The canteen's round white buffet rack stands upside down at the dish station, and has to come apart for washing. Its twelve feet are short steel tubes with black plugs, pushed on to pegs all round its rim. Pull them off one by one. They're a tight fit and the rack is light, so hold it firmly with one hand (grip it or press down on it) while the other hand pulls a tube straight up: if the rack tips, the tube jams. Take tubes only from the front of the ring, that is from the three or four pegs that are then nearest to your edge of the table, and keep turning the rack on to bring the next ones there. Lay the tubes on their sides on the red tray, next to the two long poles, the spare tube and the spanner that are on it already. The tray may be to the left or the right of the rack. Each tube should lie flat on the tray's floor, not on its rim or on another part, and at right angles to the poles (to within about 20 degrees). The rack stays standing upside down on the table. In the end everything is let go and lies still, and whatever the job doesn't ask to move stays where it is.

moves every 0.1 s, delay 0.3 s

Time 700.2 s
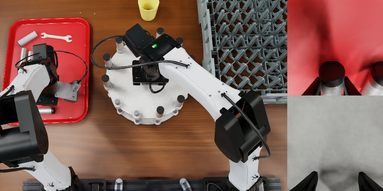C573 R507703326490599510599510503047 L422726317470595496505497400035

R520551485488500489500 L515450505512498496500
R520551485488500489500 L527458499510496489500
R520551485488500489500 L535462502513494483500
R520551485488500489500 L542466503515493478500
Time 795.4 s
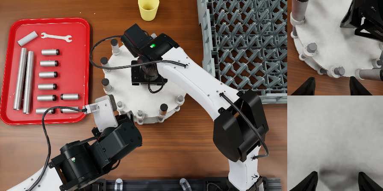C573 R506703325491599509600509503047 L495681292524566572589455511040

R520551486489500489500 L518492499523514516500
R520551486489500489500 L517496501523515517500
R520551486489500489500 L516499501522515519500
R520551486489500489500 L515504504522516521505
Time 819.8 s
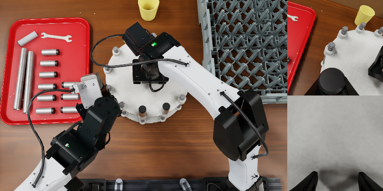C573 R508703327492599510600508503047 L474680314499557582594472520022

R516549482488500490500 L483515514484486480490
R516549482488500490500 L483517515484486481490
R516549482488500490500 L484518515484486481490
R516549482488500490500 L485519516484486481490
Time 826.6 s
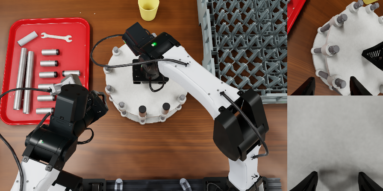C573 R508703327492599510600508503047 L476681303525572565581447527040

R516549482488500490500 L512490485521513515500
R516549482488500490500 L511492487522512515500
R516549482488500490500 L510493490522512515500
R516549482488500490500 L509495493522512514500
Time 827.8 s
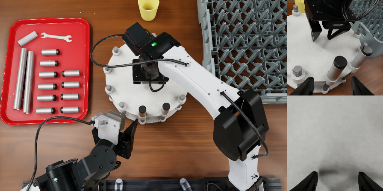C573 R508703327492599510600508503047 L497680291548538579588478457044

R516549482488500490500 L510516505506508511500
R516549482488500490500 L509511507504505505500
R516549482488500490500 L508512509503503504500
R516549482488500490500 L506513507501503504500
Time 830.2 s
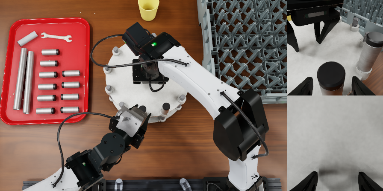C573 R508703327492599510600508503047 L506692299554533577582500442045

R516549482488500490500 L499496500499500500478
R516549482488500490500 L500497501499500500487
R516549483488499490500 L502491502501499498488
R516549483488499490500 L503486503502499497489
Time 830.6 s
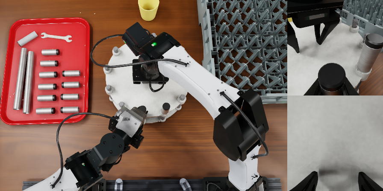C573 R508703327492599510600508503047 L505692299555533577582500442022

R516549483488499490500 L504479505504499495490
R516549483488500490500 L506471506505499493490
R516549483488500490500 L506464505505499493490
R516549483488500490500 L506456505505499493490
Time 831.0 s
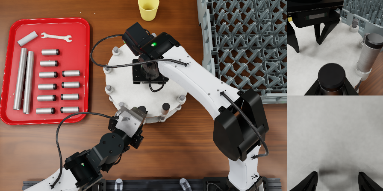C573 R508703327492599510600508503047 L505692299555533577581499442022

R516549483488499490500 L505452505505499492490
R516549483488499490500 L504451505506499492490
R516549483488499490500 L504457505506499492490
R516549483488500490500 L505466505505499493490
R516549483488500490500 L503485503
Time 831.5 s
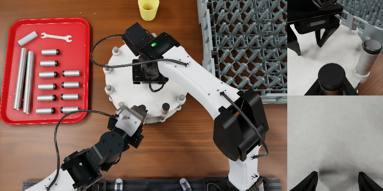C573 R507703327491599510600508503047 L505687299555532577581499442022

R516549483488500490500 L502491502
R516549483488499490500 L502490502
R516549483488499490500 L502490502
R516549483488499490500 L502491503
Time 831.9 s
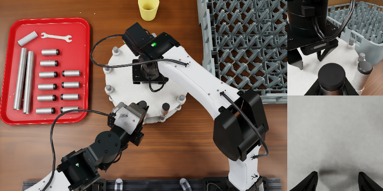C573 R507703327491599510600508503047 L506680300556527578581498442022

R516549483488499490500 L501495502
R516549483488500490500
R516549483488500490500
R516549483488500490500
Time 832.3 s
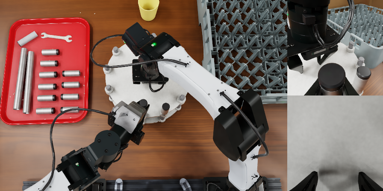C573 R507703327491599510600508503047 L507678300557525578582497442022

R516549483488499490500
R516549483488499490500
R516549483488499490500 L492501501498501503490
R516549483488499490500 L483502503496503506490
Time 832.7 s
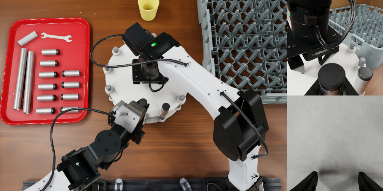C573 R507703327491599510600508503047 L506678301556525579582497443022

R516549483488500490500 L473499507494506510490
R516549483488500490500 L471495508494511513490
R516549483488500490500 L473495508493516515490
R516549483488499490500 L477497508493520515490
R516549483488499490500 L480498510493523516490
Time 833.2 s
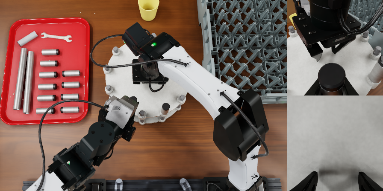C573 R507703327491599510600508503047 L497681303549539578584501446022

R516549483488499490500 L481503512492524517490
R516549483488500490500 L482505514493524517490
R516549483488500490500 L481505517494523517490
R516549483488499490500 L480506520495522517490
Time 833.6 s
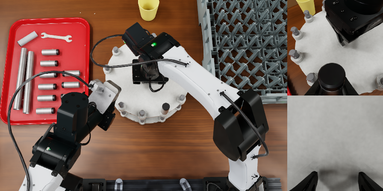C573 R507703327491599510600508503047 L482683309545562564579507439022

R516549483488499490500 L478507523495521517490
R516549483488499490500 L476511524495520518490
R516549483488500490500 L475513526494519518490
R516549483488500490500 L474516527493517519490
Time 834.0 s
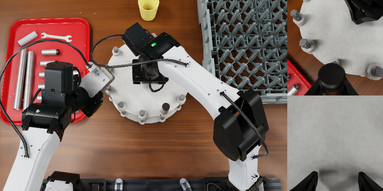C573 R507703327491599510600508503047 L473686316540579546566510426022

R516549483488500490500 L472518528493516520490
R516549483488499490500 L470520528492515521490
R516549483488499490500 L469521528492514521490
R516549483488499490500 L468522527491514521490
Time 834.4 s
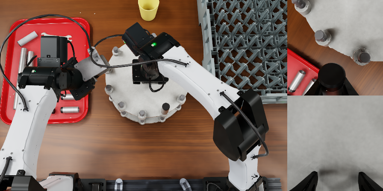C573 R507703327491599510600508503047 L466691325530590531551512415022

R516549483488500490500 L468524526490513522490
R516549483488500490500 L467525526490513522490
R516549483488499490500 L468526526489512522490
R516549483488499490500 L469528524488512522490
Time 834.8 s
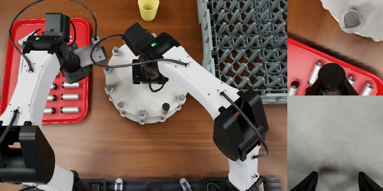C573 R507703327491599510600508503047 L458697335513598517537511408022

R516549483488499490500 L470529524488512522490
R516549483488500490500 L471531522488513522490
R516549483488500490500 L474532520488513522490
R516549483488500490500 L482524511490510516490
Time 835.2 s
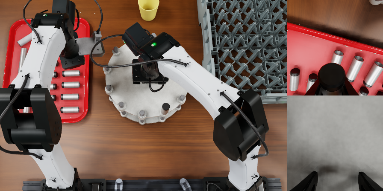C573 R507703327491599510600508503047 L448705345492600505526507404022

R516549483488499490500 L486524507492508512490
R516549483488499490500 L489522506494506509490
R516549483488499490500 L491524506494505507490
R516549483488500490500 L494520502495504505490
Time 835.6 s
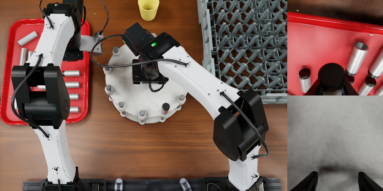C573 R507703327491599510600508503047 L442713351475597497516501401022

R516549483488500490500 L497519499496503502504
R516549483488499490500 L499517498497503501500
R516549483488499490500 L500519497497503500490
R516549483488499490500 L500522495496502500490
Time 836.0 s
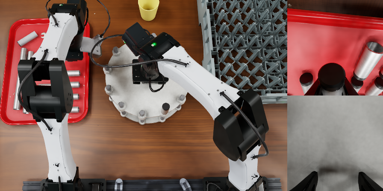C573 R507703327491599510600508503047 L440718352470595495514499401022

R516549483488500490500 L500523492495502500490
R516549483488500490500 L500525490495502500504
R516549483488500490500 L500525489494502500500
R516549483488499490500 L500524488494502500490
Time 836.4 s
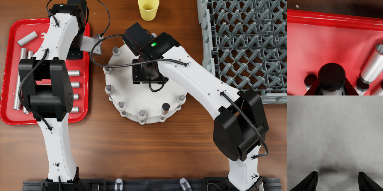C573 R507703327491599510600508503047 L440719354469595497513501401022

R516549483488499490500 L500521489494502500490
R516549483488499490500 L500518489495502500490
R516549483488500490500 L500516490495502500504
R516549483488500490500 L500515490495502500500
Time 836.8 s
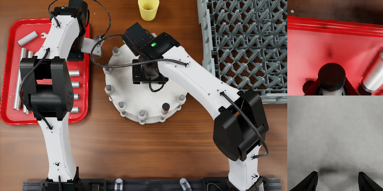C573 R507703327491599510600508503047 L440722354469595497513501401022

R516549483488500490500 L500514490495502500490
R516549483488499490500 L500514490495502500490
R516549483488499490500 L500512492495501500490
R516549483488499490500 L500508495497501500504
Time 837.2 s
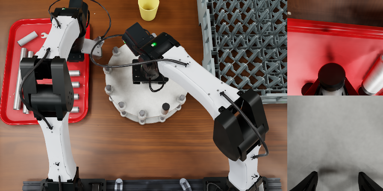C573 R507703327491599510600508503047 L440723354469595497513501401022

R516549483488500490500 L500504497
R516549483488500490500 L500501498499500500490
R516549483488500490500
R516549483488499490500
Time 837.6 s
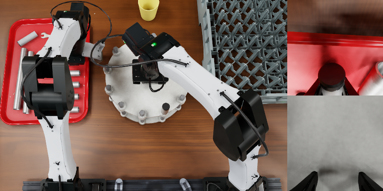C573 R507703327491599510600508503047 L440726351469595493511496401022

R516549483488499490500 L501499501501500499515
R516549483488499490500 L500498501501500499515
R516549483488500490500 L501482505505500499510
R516549483488500490500 L501466509509500499500
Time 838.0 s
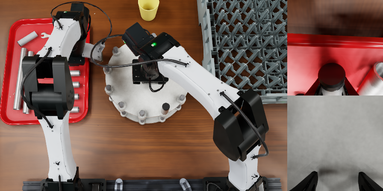C573 R507703327491599510600508503047 L440726351469595493511496401026

R516549483488500490500 L508455503510499497500
R516549483488499490500 L514444498511498494500
R516549483488499490500 L521444490511496488500
R516549483488499490500 L526451482511494483500
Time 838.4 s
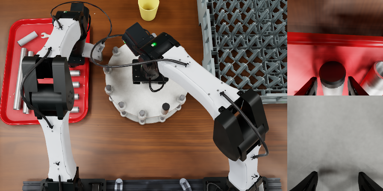C573 R507703327491599510600508503047 L440725352469595494511498401035

R516549483488500490500 L528460475510493479500
R516549483488500490500 L530464473510493477500
R516549483488500490500 L531465473510492476500
R516549483488499490500 L532465474511492476500
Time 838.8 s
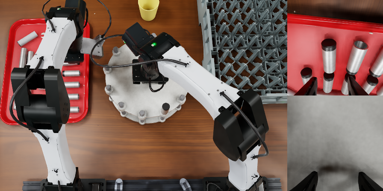C573 R507703327491599510600508503047 L445710346479598502514505401035

R516549483488499490500 L532466474511492476500
R516549483488499490500 L532467473511492475500
R516549483488499490500 L533468472510492475500
R516549483488500490500 L533469471509492475500
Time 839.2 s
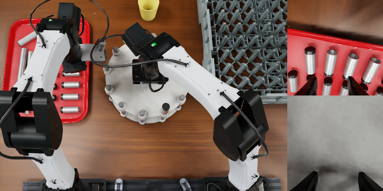C573 R507703327491599510600508503047 L453703338496600509520509402035

R516549483488500490500 L534470471509492474505
R516549483488500490500 L534471471509492474505
R516549483488499490500 L536472470509492474500
R516549483488499490500 L537474470508493474500
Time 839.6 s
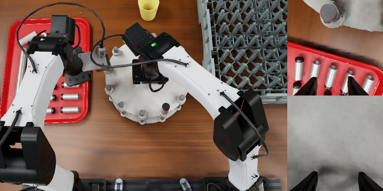C573 R507703327491599510600508503047 L461696328515597518529513405037

R516549483488499490500 L540476470508493474500
R516549483488500490500 L541478470507494474500
R516549483488500490500 L541480469506493474500
R516549483488500490500 L541482469505493474500
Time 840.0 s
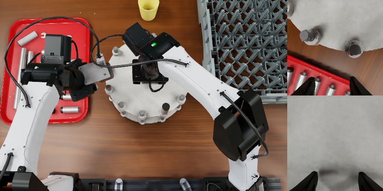C573 R507703327491599510600508503047 L471690318535588531539516410040

R516549483488499490500 L541484469504493474500
R516549483488499490500 L540485469502493474500
R516549483488499490500 L540487470501493474500
R516549483488500490500 L539488471501493475500
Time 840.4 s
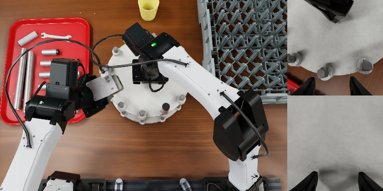C573 R507703327491599510600508503047 L482686311550576541546517413040

R516549483488500490500 L538491474500492476500
R516549483488500490500 L535494478499490477500
R516549483488499490500 L534498485499489478505
R516549483488499490500 L532502489499487479505
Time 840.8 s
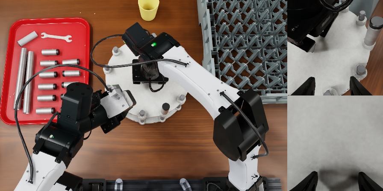C573 R507703327491599510600508503047 L498682301567555549551513415040

R516549483488499490500 L530507496497487483500
R516549483488500490500 L525512503496488488500
R516549483488500490500 L515512507496489493500
R516549483488499490500 L508516510496491497500
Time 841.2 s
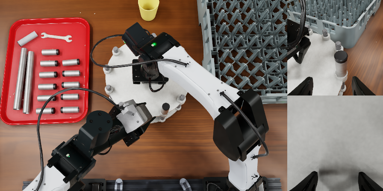C573 R507703327491599510600508503047 L513680294577535553555505417044

R516549483488499490500 L506510512498493497500
R516549483488499490500 L506510511498495498500
R516549483488500490500 L505510508498497499500
R516549483488500490500 L504507506
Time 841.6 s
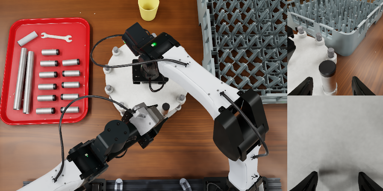C573 R507703327491599510600508503047 L519685297575533558561501421044

R516549483488500490500 L503503504
R516549483488499490500 L502502503
R516549483488499490500 L503501504
R516549483488499490500 L504503504
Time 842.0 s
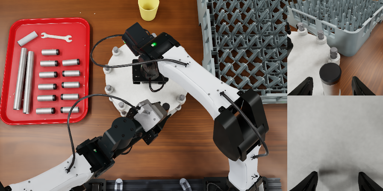C573 R507703327491599510600508503047 L521689299573535558562500422044

R516549483488500490500 L504504505
R516549483488500490500 L502501503
R516549483488499490500 L501498502
R516549483488499490500 L500495501
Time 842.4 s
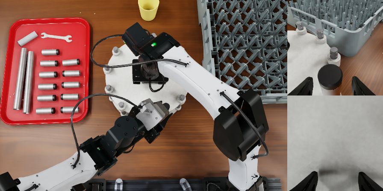C573 R507703327491599510600508503047 L523691300573535559562500422044

R516549483488499490500 L500495501500499497500
R516549483488500490500 L500495501
R516549483488500490500 L500495501
R516549483488500490500 L500497501
R516549483488499490500 L500497501
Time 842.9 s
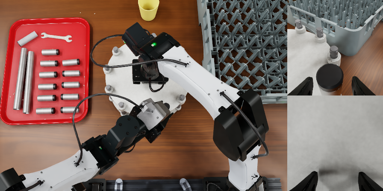C573 R507703327491599510600508503047 L523691300573534559563500422044

R516549483488499490500 L500497500
R516549483488499490500 L499498500
R516549483488500490500
R516549483488500490500
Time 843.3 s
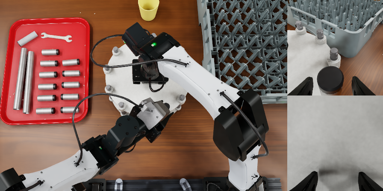C573 R507703327491599510600508503047 L523691301573534559563499422045

R516549483488499490500
R516549483488499490500 L499498500501500500475
R516549483488499490500 L499498500501500500475
R516549483488500490500 L499498500501500500478
R516549483488500490500 L499499500500501500487
